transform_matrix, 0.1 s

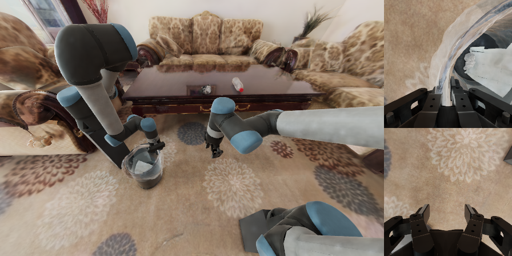R 144 -180 459, 3 4 -100, -66 -75 -5, 55. L 105 185 246, 0 0 -100, -85 52 0, 6. Camera -204 -239 957, 64 31 -70, 45 -89 1
right matrix: 0.752 -0.658 0.029 0.144 -0.659 -0.751 0.036 -0.180 -0.002 -0.046 -0.999 0.459; gripper: 0.055
left matrix: -0.521 -0.854 -0.004 0.105 -0.854 0.521 0.002 0.185 0.001 0.004 -1.000 0.246; gripper: 0.006

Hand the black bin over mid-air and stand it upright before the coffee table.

right matrix: 0.752 -0.659 0.029 0.144 -0.660 -0.751 0.036 -0.180 -0.002 -0.046 -0.999 0.459
left matrix: -0.516 -0.856 -0.004 0.109 -0.856 0.516 0.002 0.180 0.000 0.004 -1.000 0.264; gripper: 0.000
